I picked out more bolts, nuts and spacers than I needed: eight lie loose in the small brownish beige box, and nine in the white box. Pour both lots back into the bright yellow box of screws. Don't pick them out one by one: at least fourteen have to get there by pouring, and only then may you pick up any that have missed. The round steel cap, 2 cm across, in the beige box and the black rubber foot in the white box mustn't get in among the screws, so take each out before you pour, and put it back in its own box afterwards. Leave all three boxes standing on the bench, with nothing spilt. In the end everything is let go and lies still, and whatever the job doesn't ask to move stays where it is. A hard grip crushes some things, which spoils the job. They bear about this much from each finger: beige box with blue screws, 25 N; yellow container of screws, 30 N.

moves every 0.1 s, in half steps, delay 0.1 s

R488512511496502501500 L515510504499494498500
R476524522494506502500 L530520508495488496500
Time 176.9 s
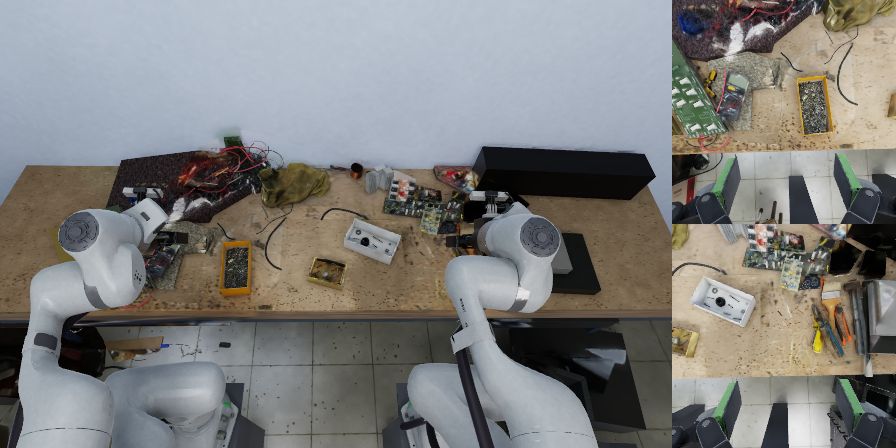C558 R587715378500588547600499502088e572671229 L393715378499589547600501502088e413671229

R459542539488510504460 L551532512494478495460
R446552554485514503460 L565540517491472491460
R437560563482516506460 L570542521491468491460
R433562568482516506473 L571546523491468491466
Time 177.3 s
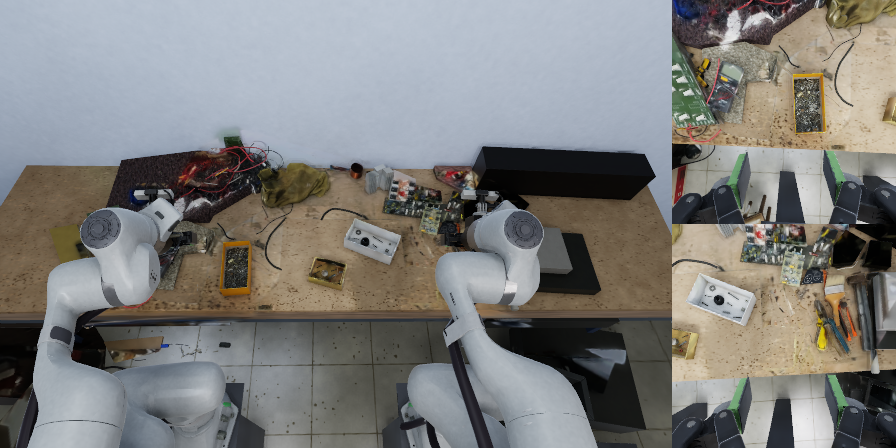C558 R582722382502591542600499497055e572666235 L401720379496591542599498513056e415669231

R436558571483516507489 L572548524491466491481
R434554573483516507500 L575550525491466491490
R447538560487512507500 L557538520493474493500
R446538559489510508500 L558538522494474492500
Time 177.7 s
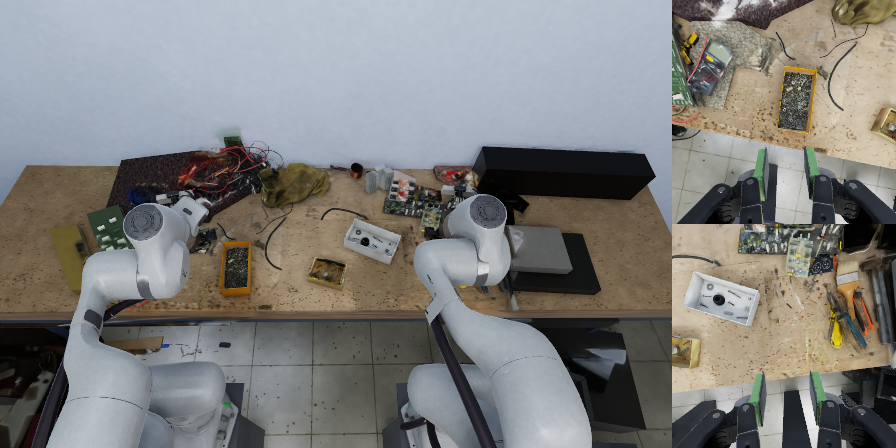C558 R574732390504594534600499490044e571656248 L412728381493593537596496528036e417665235

R445542560490512507500 L562538524493474490500
R437548563489512508500 L572542527493470490500
R447538553490510507500 L558532525494476492500
R444544556490510507500 L562534527494478492500
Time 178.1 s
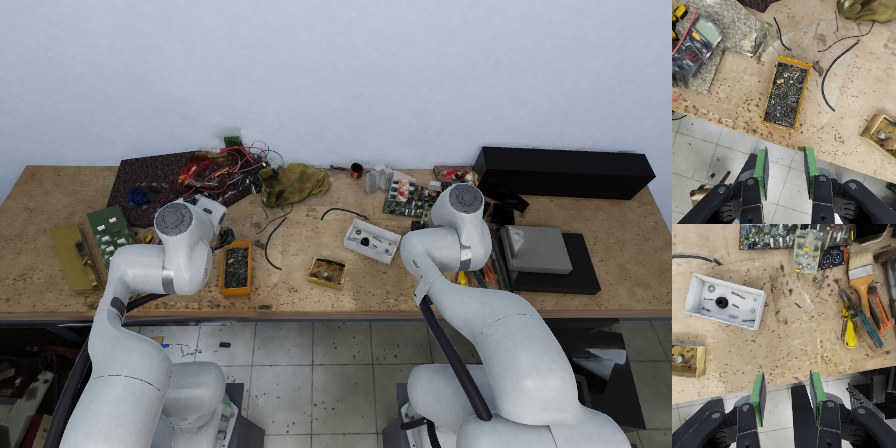C558 R568738396504595530599500487044e570651259 L420734382492594533592495538036e419662240

R443546561490512507500 L564536527494476492500
R438554565490514507500 L574540530494474492500
R448544555490510507500 L560532528495478494500
R448548558490510507500 L563534529493478493500
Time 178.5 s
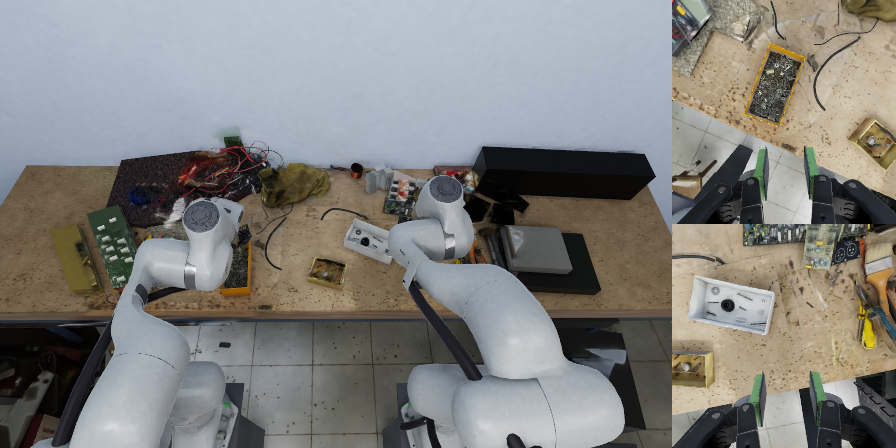C558 R560746403504597524598501482044e569646274 L430741385491595529587494549036e422657248

R449550559490512507500 L566538529493476490500
R445554564490514507500 L574544530493474490500
R456544555494512505500 L562536527494480492500
R456550559492510503500 L566540529494480492500
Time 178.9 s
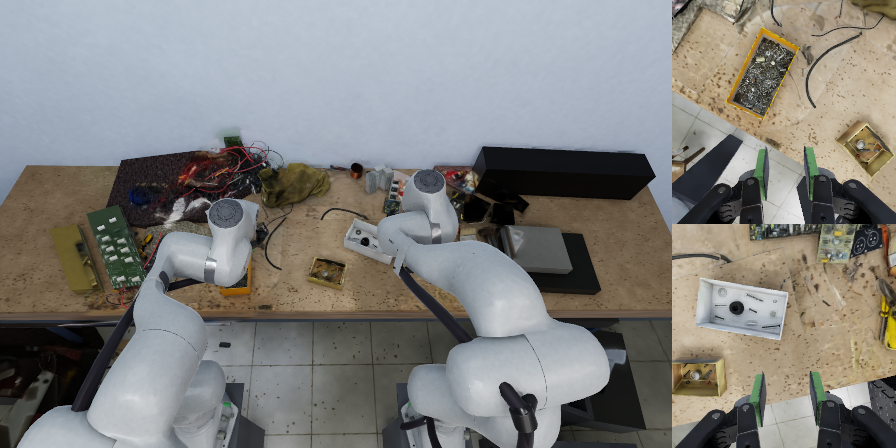C558 R554753408502598520598502478044e569645286 L438747386490596525582493557036e424654255

R457552561491512501500 L568542529493478490500
R455558565491512501500 L577546531493474490500
R467548556493510500500 L566538526494478492500
R466554559493510500500 L567540528493478490500
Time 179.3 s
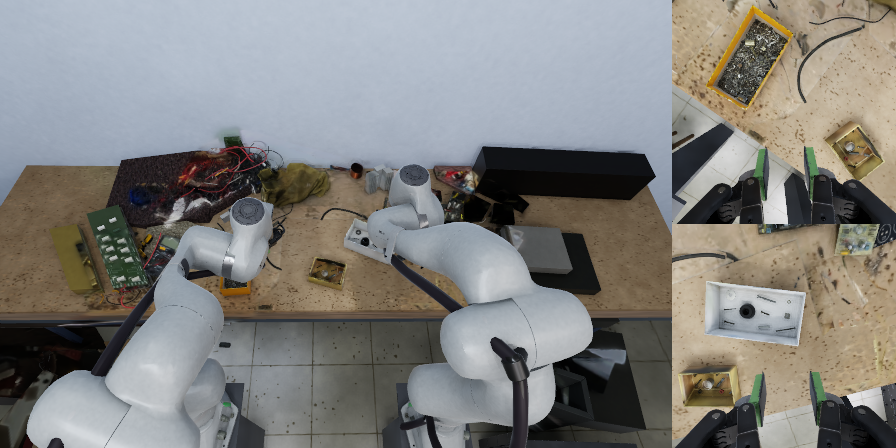C558 R547761414501599515596503474044e568645299 L447754389490597521576493565036e426651264

R467558561490510500500 L568544529493478490500
R461564565490512500500 L574550530493476490500
R467552556493510500500 L562540527493480493500
R466558555490510500500 L563542529493480493500
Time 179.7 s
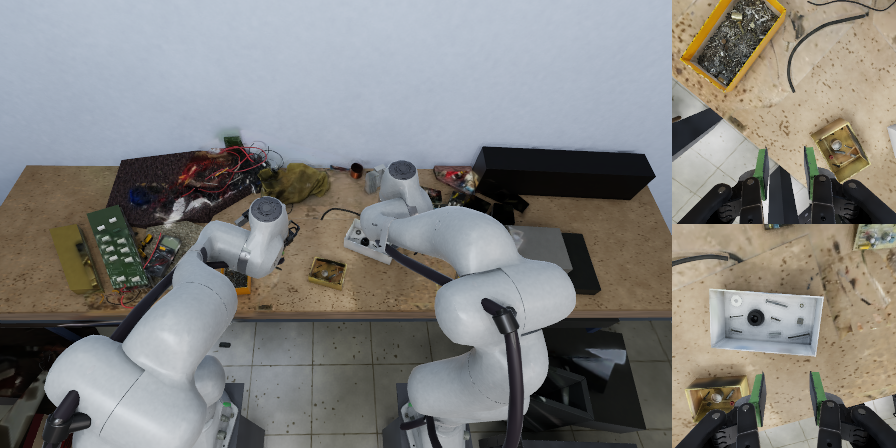C558 R541769420500599510595503469044e568648312 L457761390492598517568493573036e428648275

R463562554490510500500 L565544532493478493500
R458568555487512499500 L571552533493474493500
R463554544490510500500 L560542528495480494500
R466558542490510497500 L566546529493478490500
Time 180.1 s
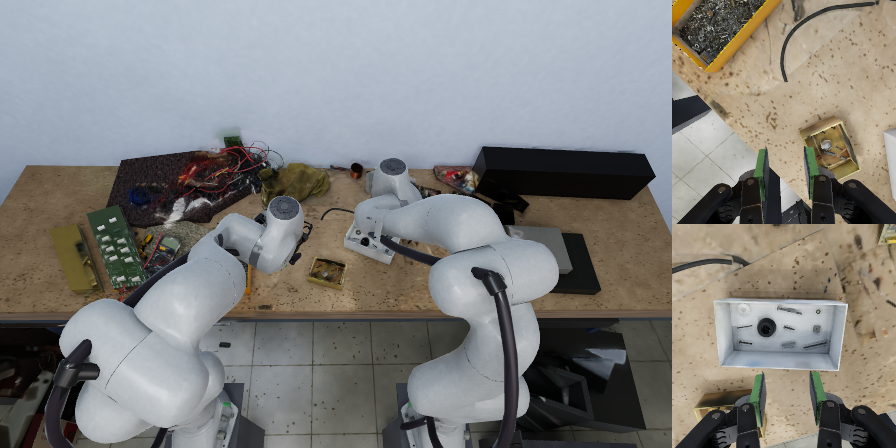C558 R535780427498600504593504464044e568654326 L466769393492599512559495581036e426647290

R472560540490508497500 L568550529492476489500
R474566539490508497500 L577558531492472489500
R482552533493506497500 L569548527491478487500
R490544527495506496500 L574554523488478484500
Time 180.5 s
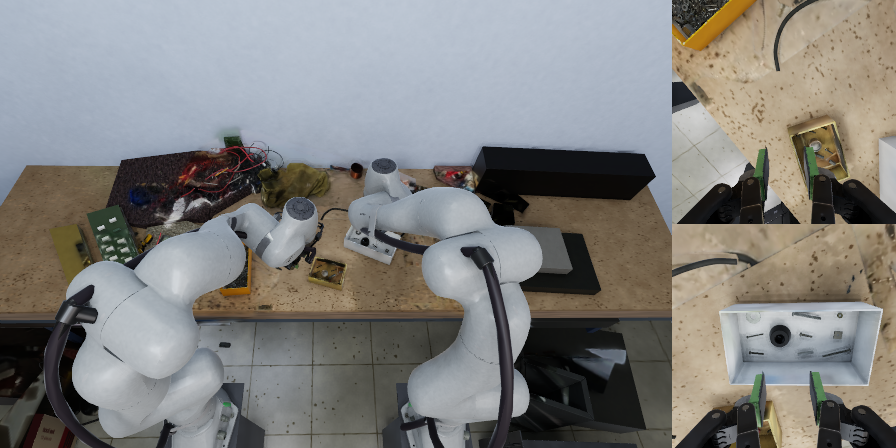C558 R531788430497600501592503461044e567658335 L472775395491599511551495586036e420647305

R496536522496504495500 L574560523487474485500
R500530517498504494500 L574568523487470489500
R502520516501502494500 L560554518490478493500
R502512513501502494500 L552556517492480496500
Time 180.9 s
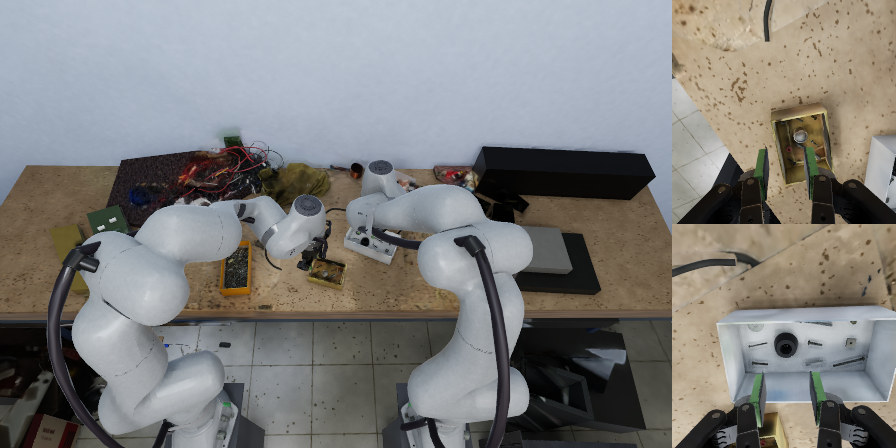C558 R530795431497600498591502459044e567663340 L483785397499600503538497592036e413654326

R502504513 L540550518493484497500
R503500515504502495500 L533544518497484500500
R505498514504502495500 L530538518497486500500
R504500512 L527534517500488500500
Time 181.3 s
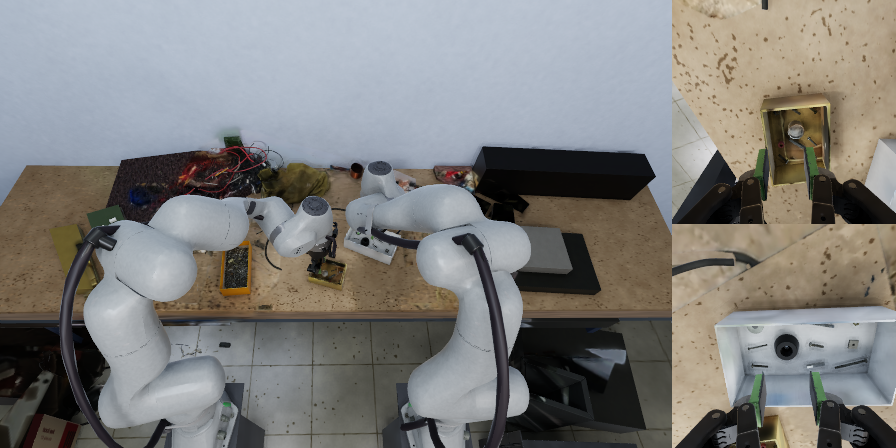C558 R530795432497600498591502459044e566663341 L488793398501600499531501595036e413659336

R503500510 L520524518501492502500
R500502507 L515520517501494502500
R501502504 L511518515
L508518514
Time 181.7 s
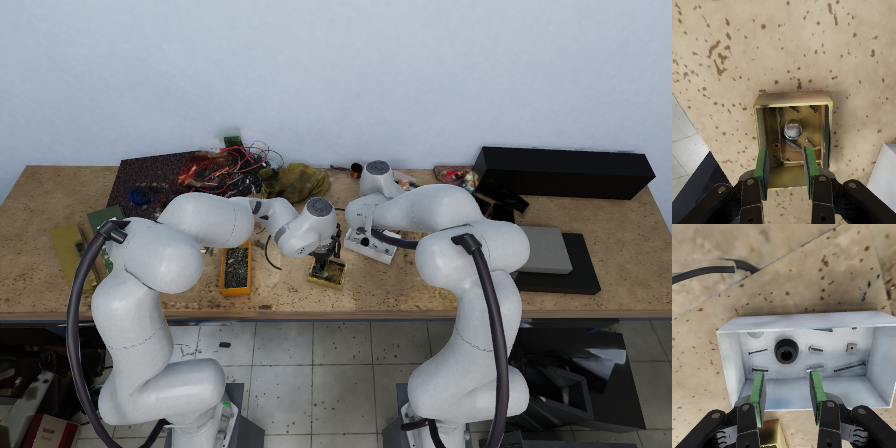C558 R530795433499600499591501458044e566664342 L490796398501600498529502596036e414662339

L508518514504496502500
L509520513503496500500
L511518512504496499500
L509512513
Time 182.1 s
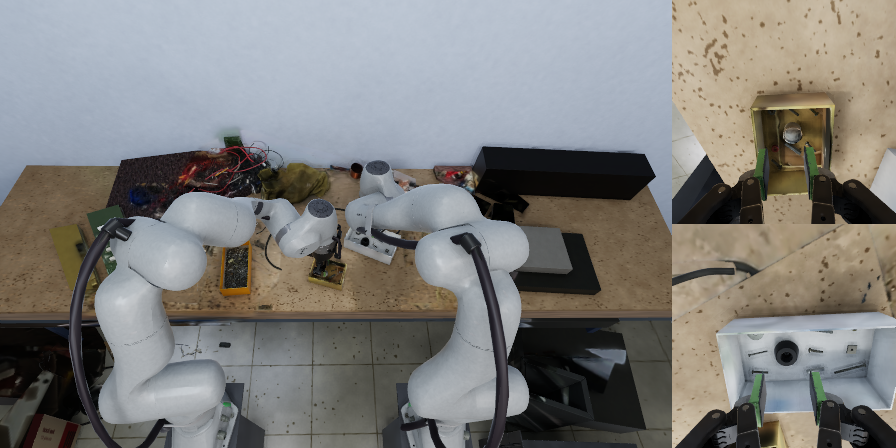C558 R530795433499600499591501458044e566664342 L491799398501600497528502596036e415664341

L508508514
L507502513
L507500513
L507500513
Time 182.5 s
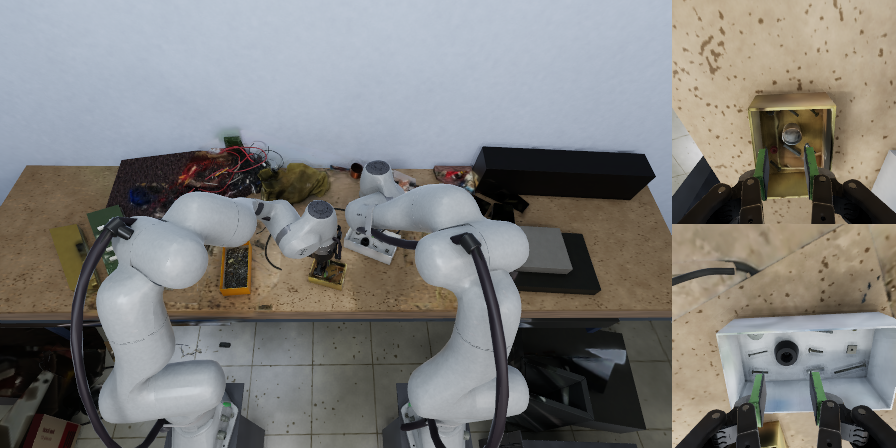C558 R530795433499600499591501458044e566664342 L491800398502600497527502596036e415665342

L505500511
L504500509
L502502506
L501502504
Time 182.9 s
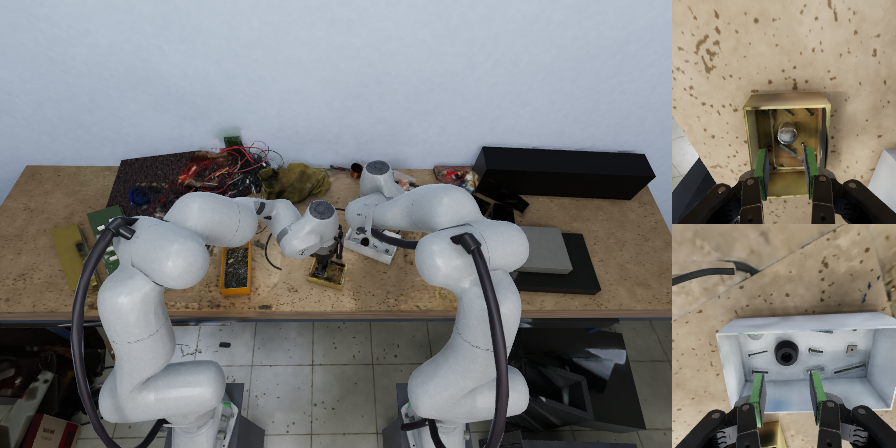C558 R530795433499600499591501458044e566664342 L492800400501600499527501596036e415665342

hold
hold
hold
hold
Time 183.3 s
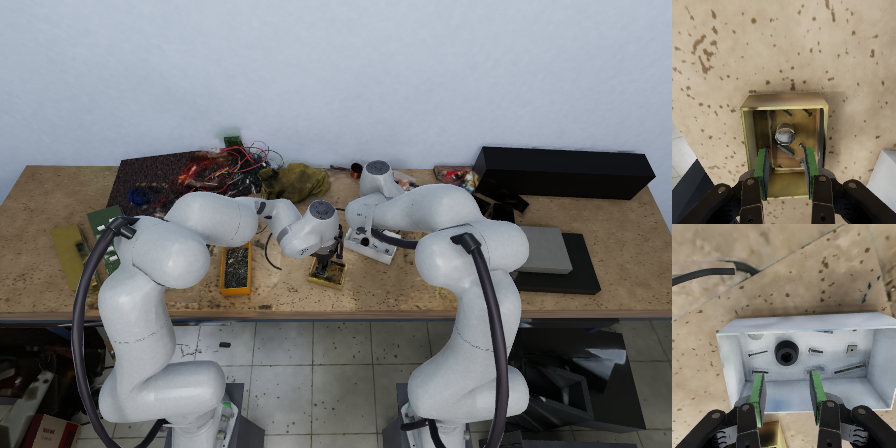C558 R530795433499600499591501458044e566664342 L492800400501600499526500596036e416665343

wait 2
R499518498 L499512498
R498538497 L497528500
R498554497 L497538500
R498562497 L498544497
R500560497 L500540497
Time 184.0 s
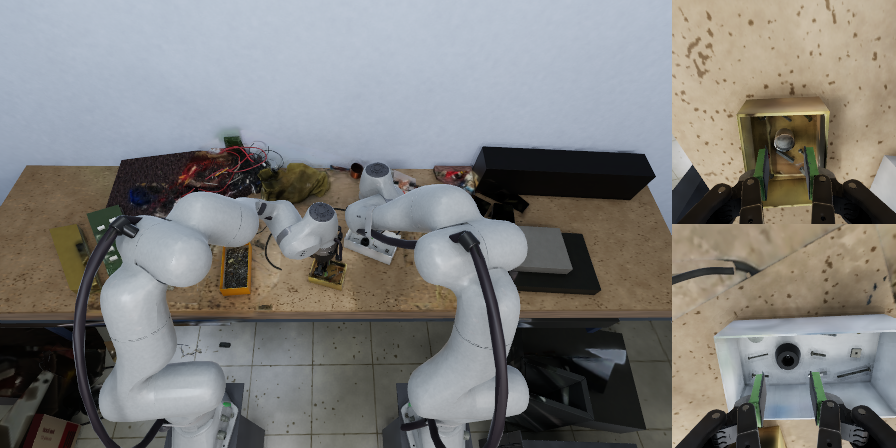C558 R530799433498600499591501459044e566665343 L491803400501600500527500596036e416666344

R500550497 L502532499
R500538500 L503522500
R498524501 L501512502
R500520503 L501508502
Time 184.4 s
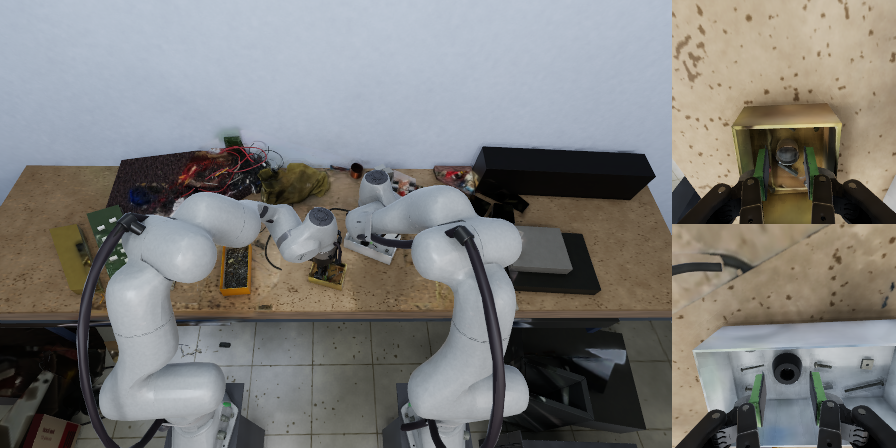C558 R530806433498600499591501459044e565668347 L491808400501600499527501596036e417669347

R500520503 L501508502
R501522504 L501512502
R501526504 L500514500
R501524504 L500514500
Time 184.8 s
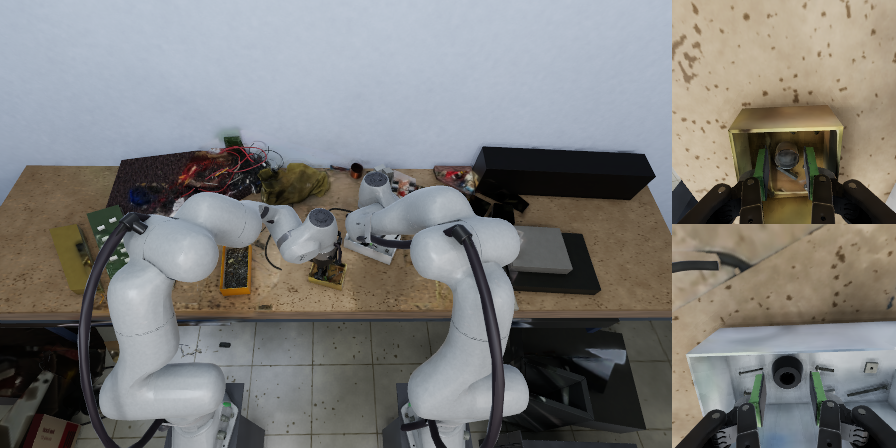C558 R530808432498600499591501459044e565669348 L491810400501600499527500596036e417670347

R501518504 L500510500
R501512504 L501506502
R499508506
R499506506
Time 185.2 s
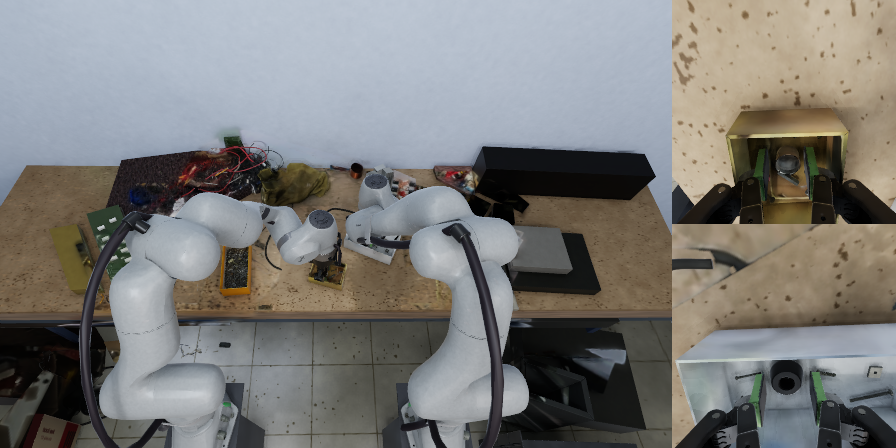C558 R530810432498600499591501459044e565670349 L491811400501600499527501596036e418671348

R499506506
R500506503
R501504502500500500460 L500500500500498500464
R501502502500500500460 L500500500500500500464
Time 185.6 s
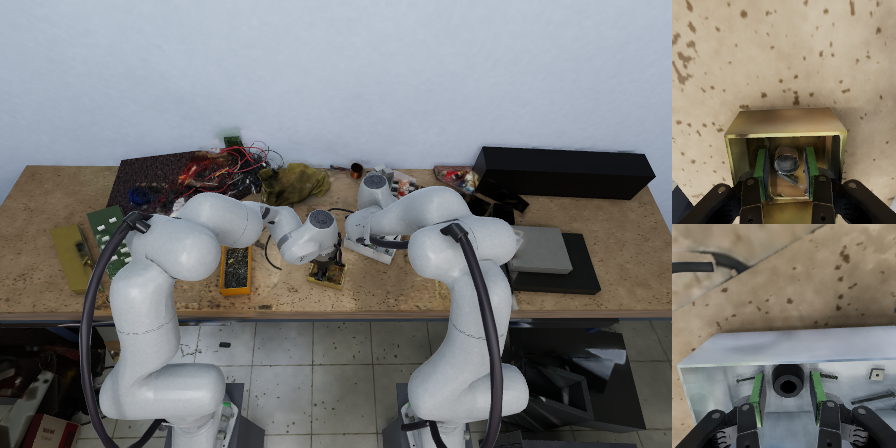C558 R530810433499600499591501458044e564671349 L491811400501600499526501596035e418671348

R501500502500500500460 L500500500500500500466
R500500500500500500469 L500500500500500500478
R499500498500500500469 L500500500500500500478
R499500498500500500470 L500500500500500500478
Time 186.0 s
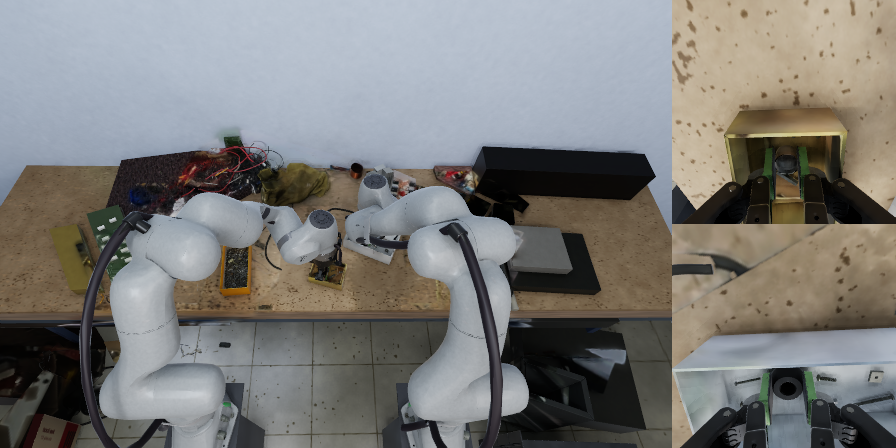C558 R530811433499600499591501458031e564671349 L491811400501600499526500597023e418671348

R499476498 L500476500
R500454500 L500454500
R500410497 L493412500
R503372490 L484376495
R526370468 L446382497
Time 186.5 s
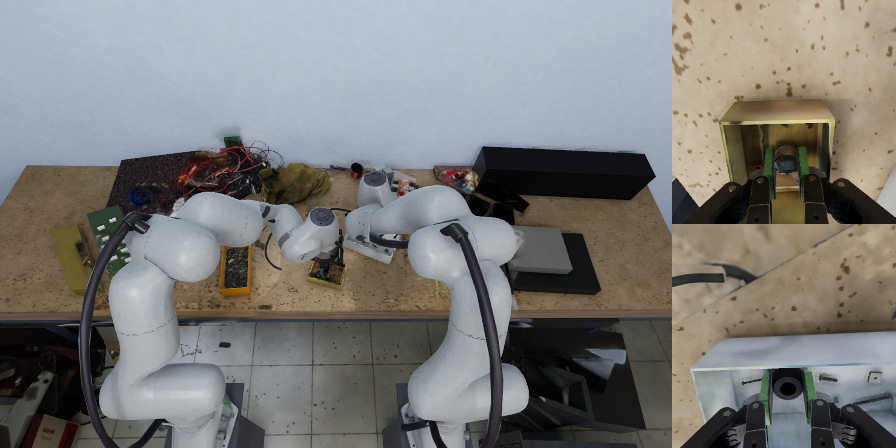C558 R530807435499600501591501458031e564670348 L493807401503600500525500597023e417669346

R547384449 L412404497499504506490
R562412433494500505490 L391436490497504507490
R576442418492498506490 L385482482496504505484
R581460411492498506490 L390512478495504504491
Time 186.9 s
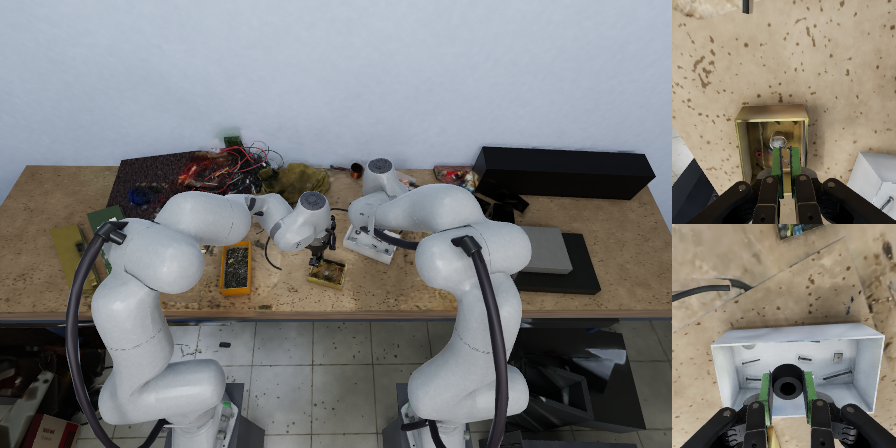C558 R536792435502600502591499458031e566662339 L485794405502600501525499597006e413661338

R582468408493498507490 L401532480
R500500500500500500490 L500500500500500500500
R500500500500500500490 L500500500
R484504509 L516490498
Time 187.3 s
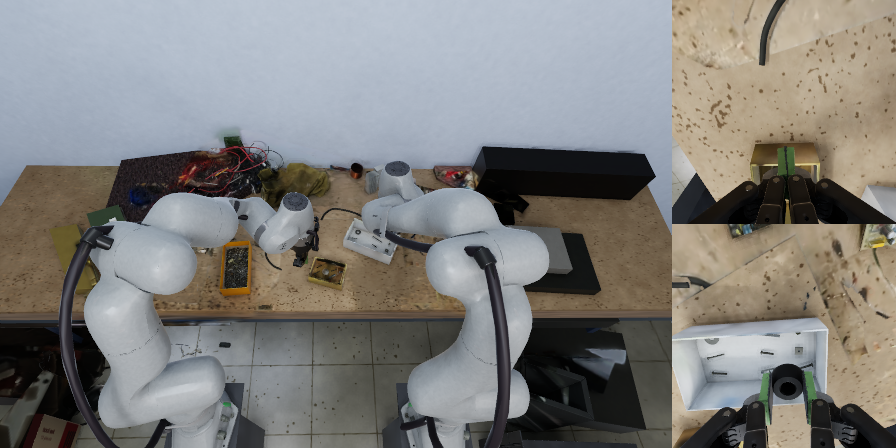C558 R545789429502600501590498457031e569658334 L475797406501600500525499597001e410660337

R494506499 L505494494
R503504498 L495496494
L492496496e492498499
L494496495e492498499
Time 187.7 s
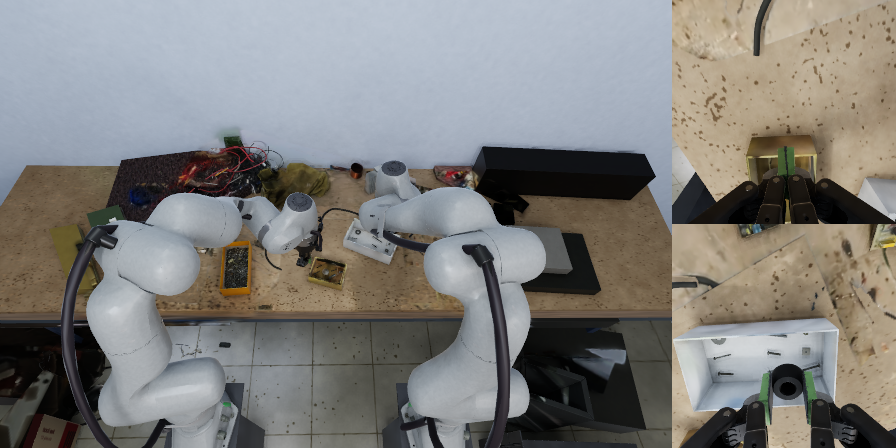C558 R544790430502600501591498458031e569658335 L476797406501600501526499597001e412660337

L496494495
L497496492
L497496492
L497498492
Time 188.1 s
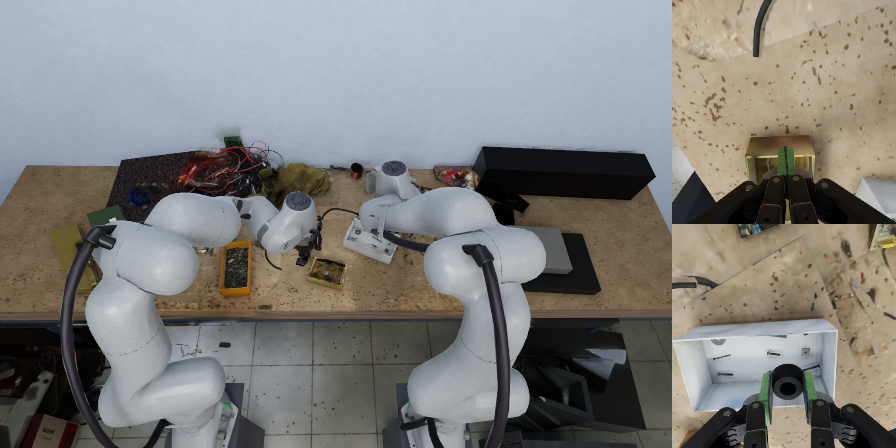C558 R544790430502600501590498457031e569658335 L477796406502600501525499597001e411660336

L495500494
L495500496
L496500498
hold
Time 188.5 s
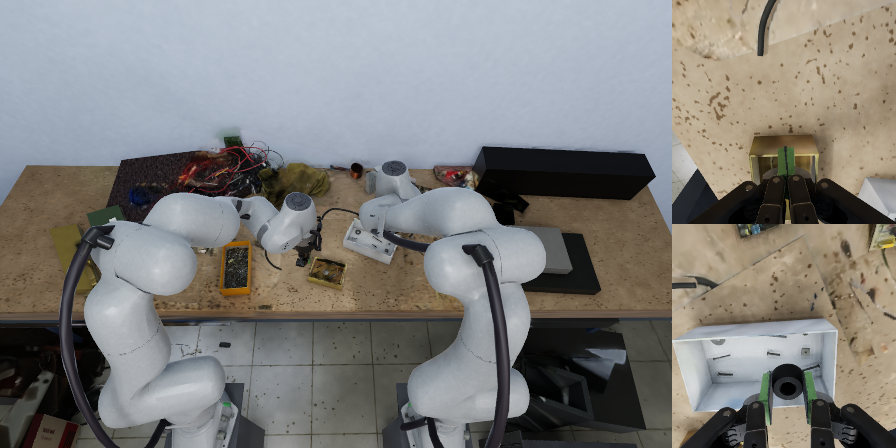C558 R544790430502600501590498457031e569658335 L476796405501600500525499597001e411660336

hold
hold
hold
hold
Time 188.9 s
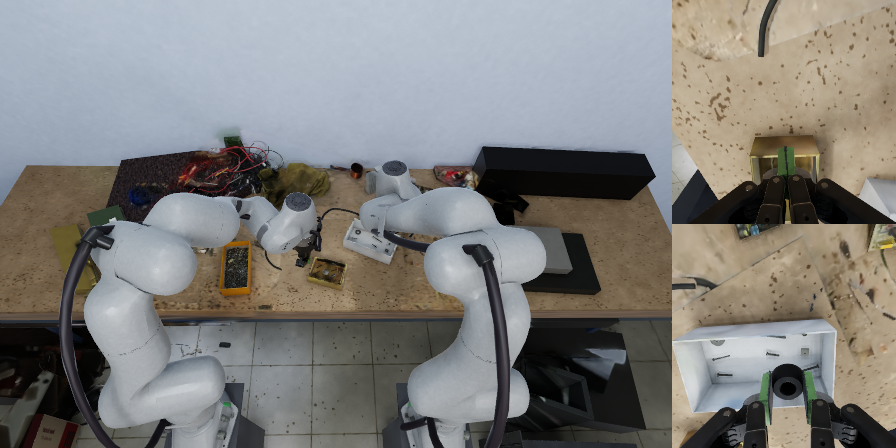C558 R544790430502600501590498457031e569658335 L476796405501600500526499597001e411660336

hold
R517498485 L514494495498500501536
R536498471 L527490490497500500536
R559498455498498501490 L547496486497500500535
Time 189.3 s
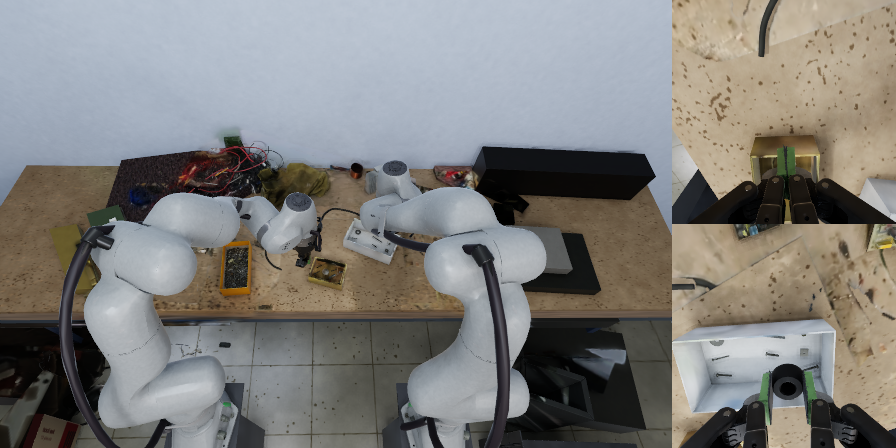C558 R545790430503600500590498457031e570658334 L477796404501600500526500597014e411660336

R575496440 L560502484497500500522
R581490434501498504490 L567510483497500500510
R582484428 L563518489
R578482424504500505490 L554524496
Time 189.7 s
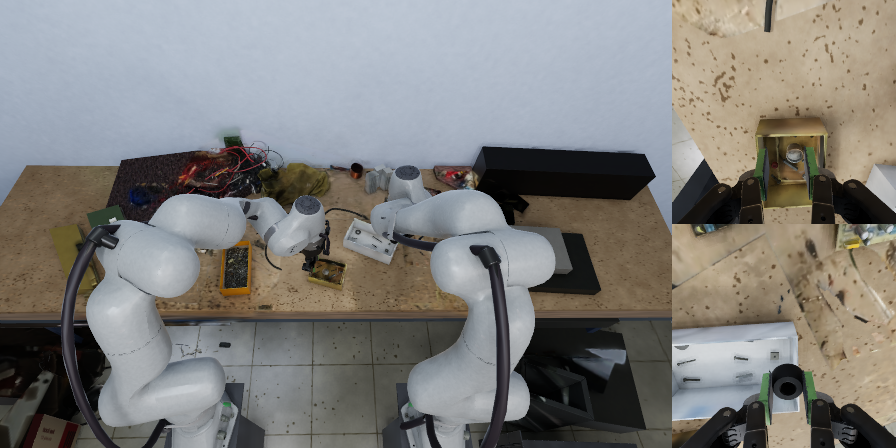C558 R557793424503600497591496458031e572656332 L484795400500600500526500597036e413660336

R577482422505500506490 L544530500
R574484422505500506490 L532530506493500497500
R575486423505500506490 L524528510493500497500
R572486425505502506490 L519524513493500497500
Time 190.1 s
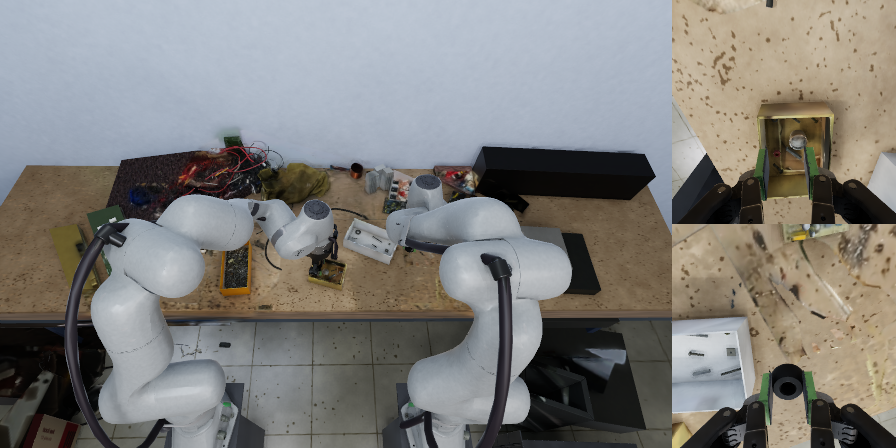C558 R568793416502600497591496459031e575654327 L487796398500600500526500597036e415661337

R550486444505502506490 L517520513
R542486449506502505490 L517518513
R536486454506502505490 L515518511
R533486456506502505490 L514516509
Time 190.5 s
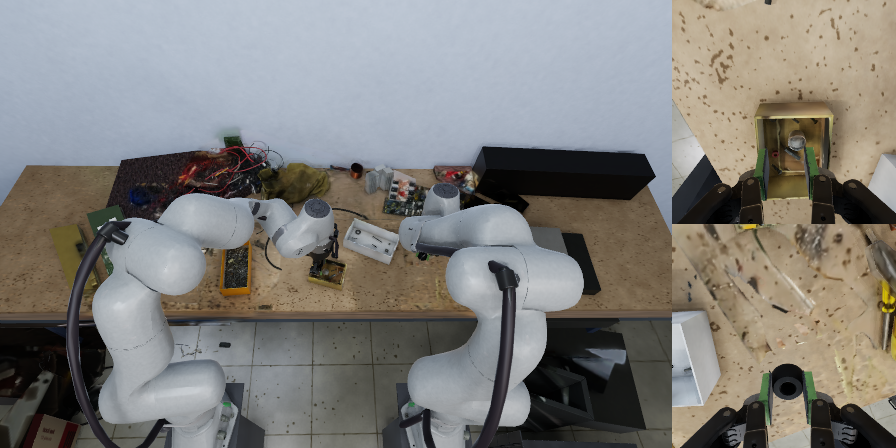C558 R578794408501600496591497459031e576651322 L488797399500600499525501597036e415662339

R532486459506502505490 L512512506
R527484463506502505490 L507508503
R518484470506502505490
R513484473505502504490 L497496500
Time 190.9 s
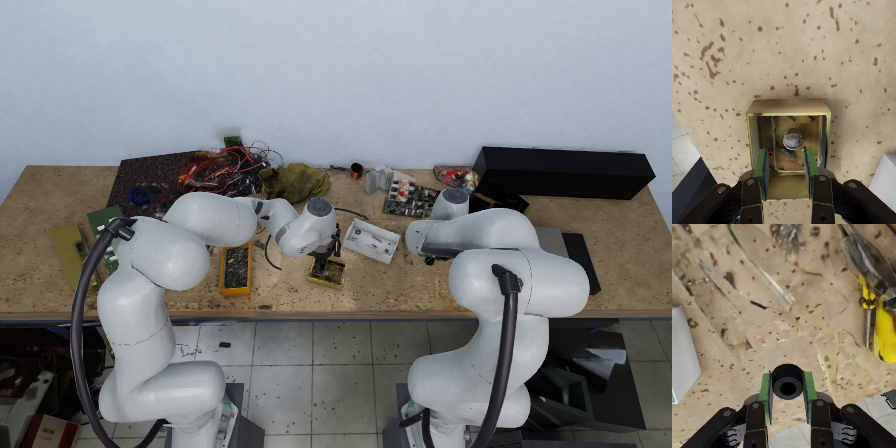C558 R584794405501600496591498459031e577651320 L490800400501600497525503597036e416664341

R511486477505502504490 L496494501
R511486477505500504490 L494494499
R514488475506500505490 L494494499
R514488475506502505490 L494494499
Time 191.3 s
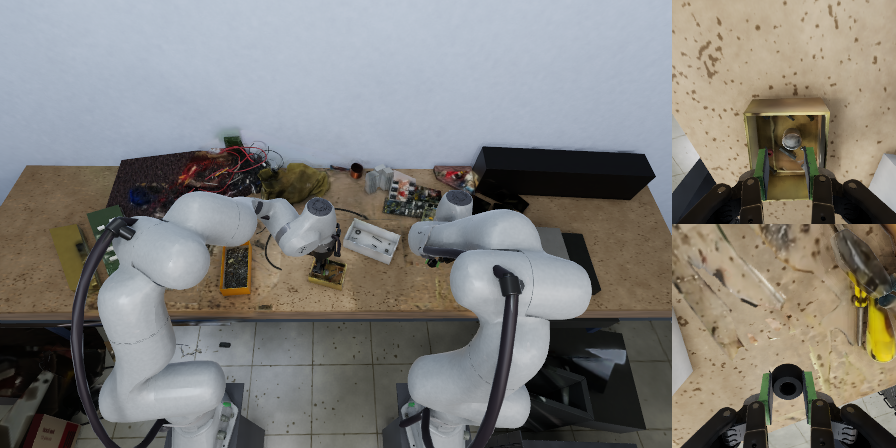C558 R585794403501600495591497459031e578650320 L490800400501600497526503597036e415664342

R511486477508502504490 L494494499
R504484482508502504490 L494494499
R499482486507502503490 L494494499
R498482487507502503490 L494494499
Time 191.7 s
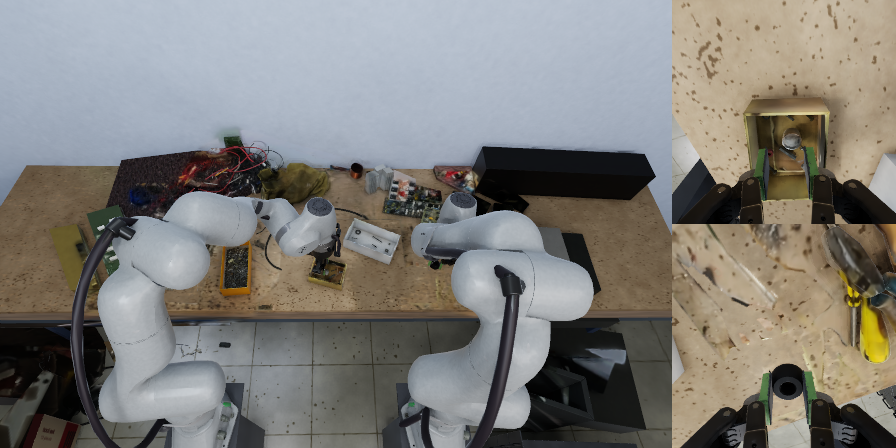C558 R587795402500600495591498460031e578650319 L490799400501600497526503596036e416664342

R498482487507502503490 L496496498
R498482487507502503490 L496498495
R498484487507502503490 L496500495
R497486490 L498502494
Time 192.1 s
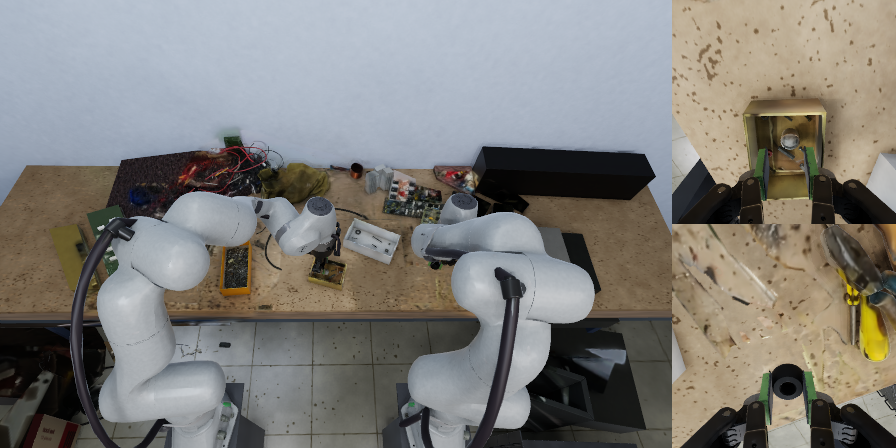C558 R587794401499600497591499459031e577649317 L490799401500600498526502596036e416664341

R498492494 L498502494
R497498500 L499502496
R497502502
R496506505
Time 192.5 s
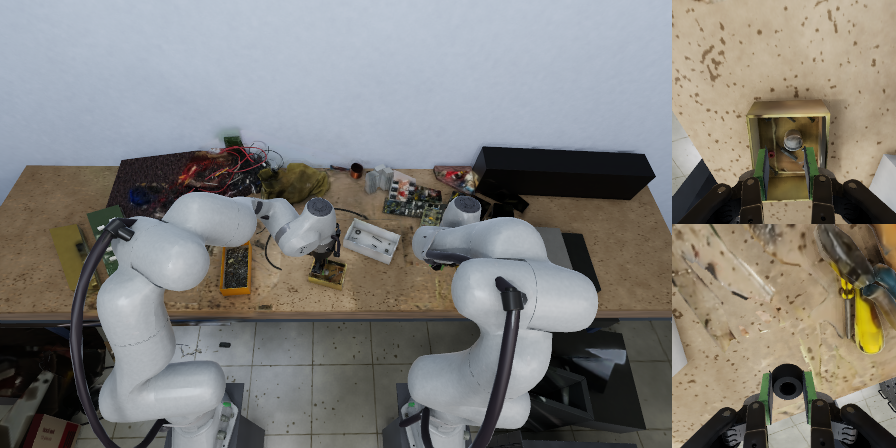C558 R587792400499600499591500458031e577648314 L489799400500600497526503596036e416664341

R496506505
R497506507
R499506506
R501506504 L504500499
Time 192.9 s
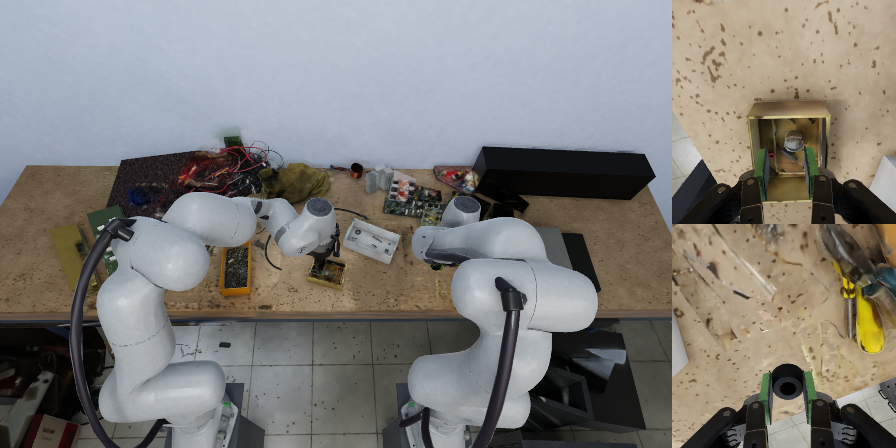C558 R587792400499600499591500459031e577648314 L489799400500600497526503596036e415664341

R501506504 L504500499
R501506504
R499506506
R499506506
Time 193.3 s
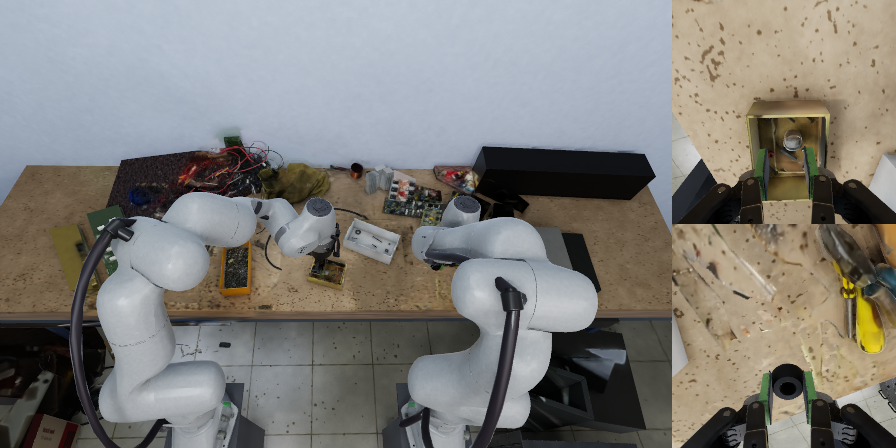C558 R587792400499600499591500459031e577648314 L489799400500600498526502596036e415664341

R499504506
R499502506
R501500504
hold
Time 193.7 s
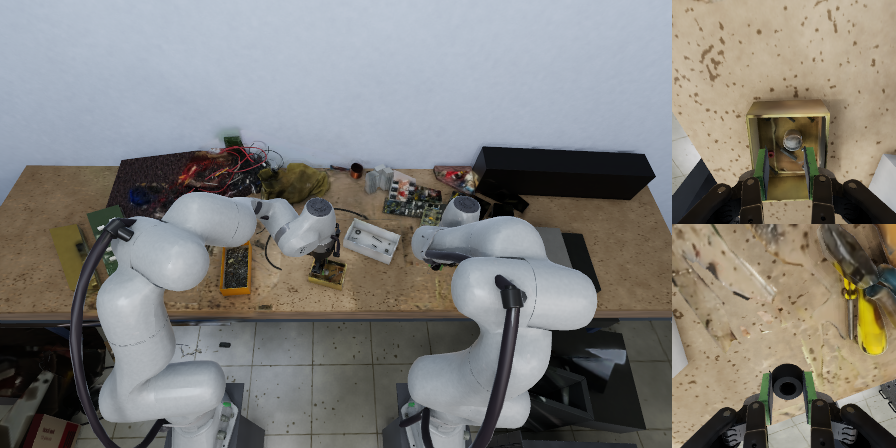C558 R587793400499600499591500459031e577649315 L489799400501600498526502596036e415664341

hold
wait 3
L510514503503500500500
L519528506
L519528506504500499500
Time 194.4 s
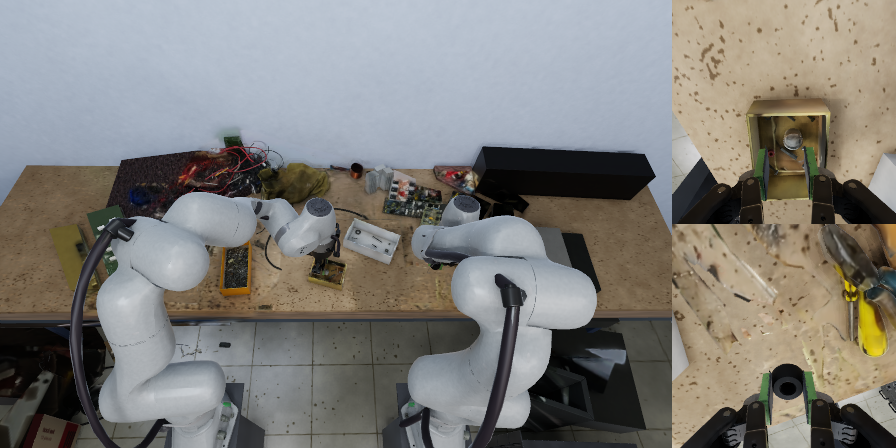C558 R587793401499600499591500459031e577649315 L490799400501600498526502596036e416664341

L517542507
L511550509
L507556510
L507554510
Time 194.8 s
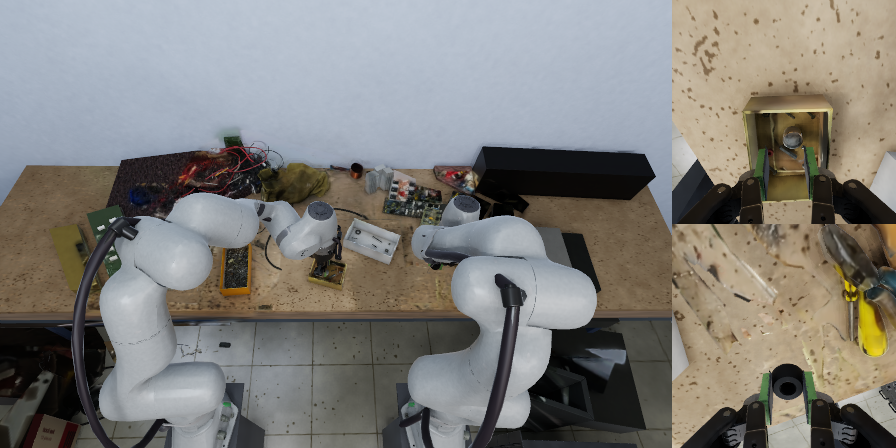C558 R587793401499600499591500459031e577649315 L491802399502600499526501596036e417665342

L507550510
L508538511
L509534513
L508534514
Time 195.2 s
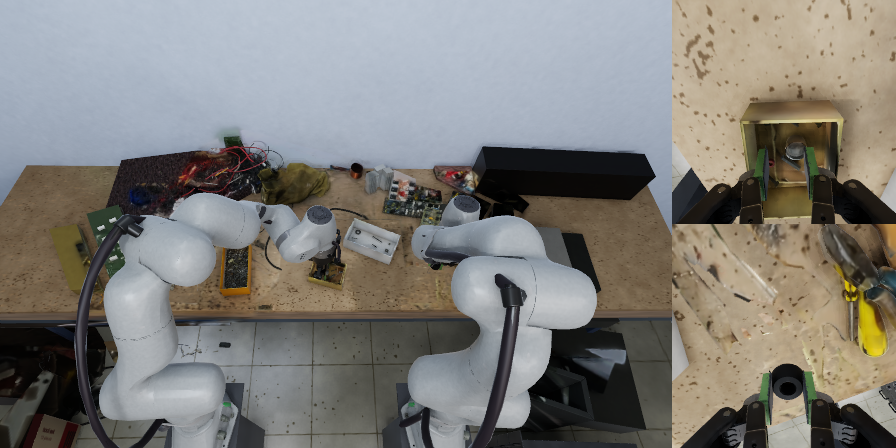C558 R587793401499600499591500459031e577649315 L491806399502600498526501596036e417667344

L509536516
L509536516
L511532515
L511528515
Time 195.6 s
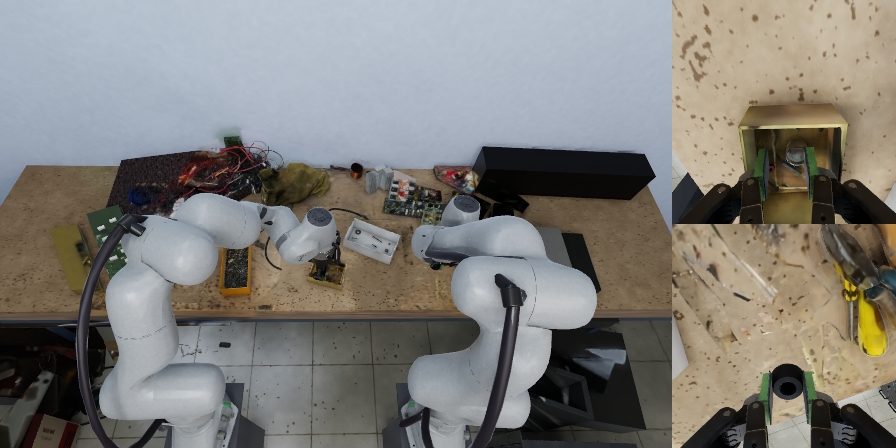C558 R587793400499600498591500459031e577649315 L491808399502600498526501596036e418668345

L509524516
L510522517
L509520513
L506520508
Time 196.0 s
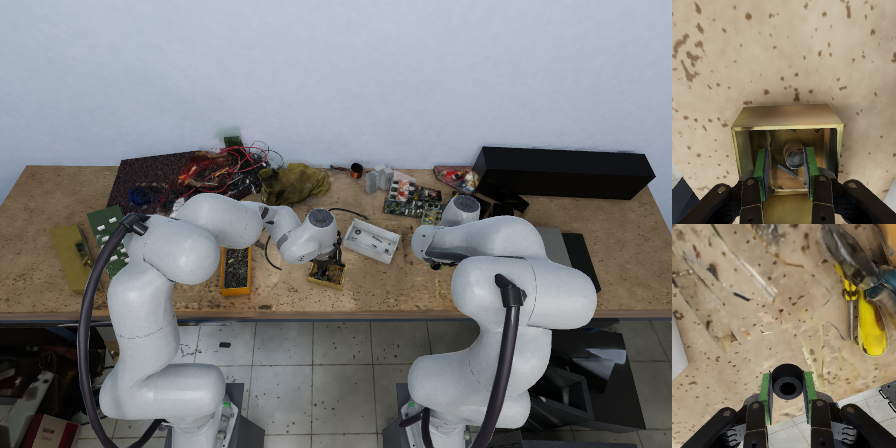C558 R587793400499600498591500459031e577649315 L492809401501600500526499597036e418669346

L502518499498500501464
L498514494497500502464
L499500498498498501466
L497488502500500500481
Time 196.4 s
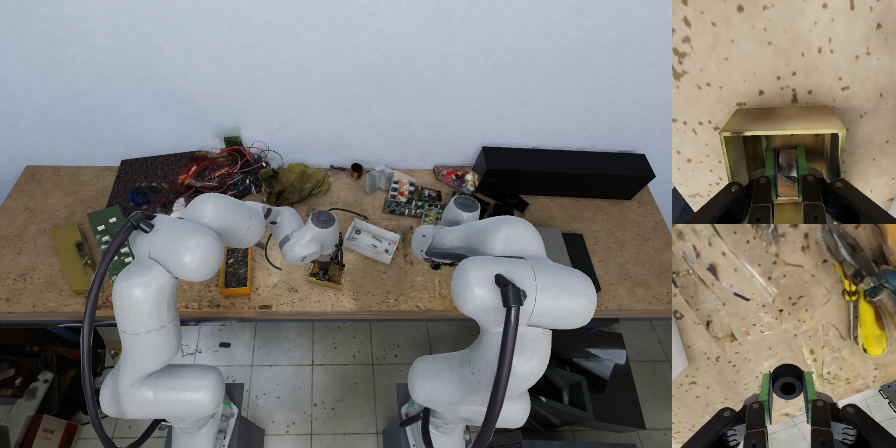C558 R587793400499600498591500459031e577649315 L492812400501600499526501597017e419671348

L497488502500500500486
L497488502500500500486
L497488502500500500486
L497488502
L497488502
L496488501
L496490501
L496490498
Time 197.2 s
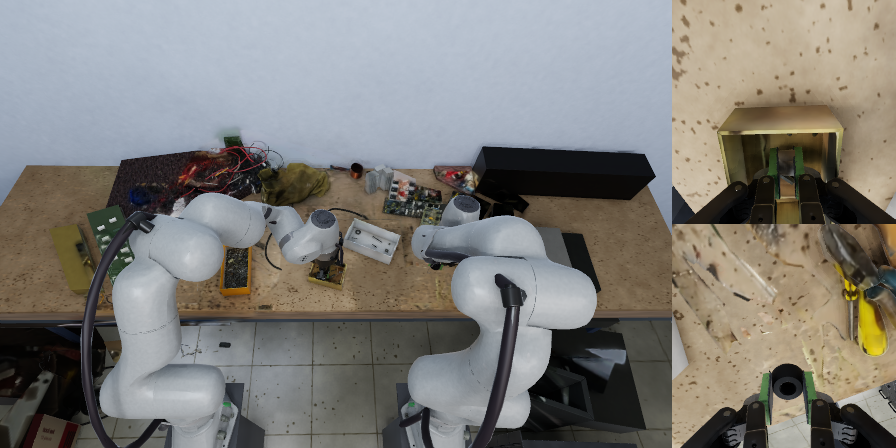C558 R587793400499600498591500459031e577649315 L492812401501600499526500597015e419671348

L498490497
L498490497
L499492496
L498492497
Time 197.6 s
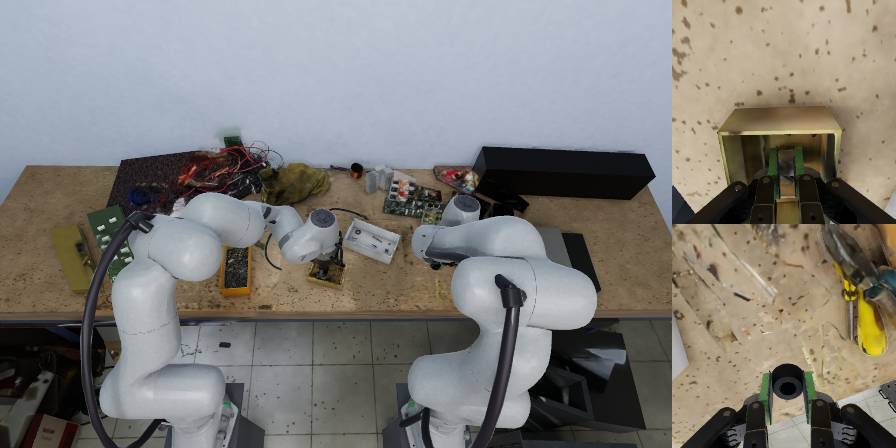C558 R587793400499600499591500459031e577649315 L492811401501600499526501597015e419671348

L498494497
L496494498
L496496498
L496498498
